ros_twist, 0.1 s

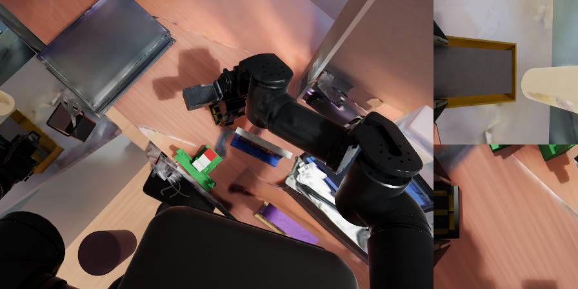R 410 101 12, -15 20 -97, 81 59 0, 62. L 148 569 33, 19 46 -87, 93 -37 0, 62. Camera 154 28 853, 19 6 -98, 31 -95 0

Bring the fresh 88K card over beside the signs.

right_twist: {linear: {x: -0.004, y: 0.002, z: -0.001}, angular: {x: 0.00, y: 0.00, z: 0.00}}
right_gripper: {position: 0.021}
left_twist: {linear: {x: 0.000, y: 0.000, z: 0.000}, angular: {x: 0.00, y: 0.00, z: 0.00}}
left_gripper: {position: 0.021}
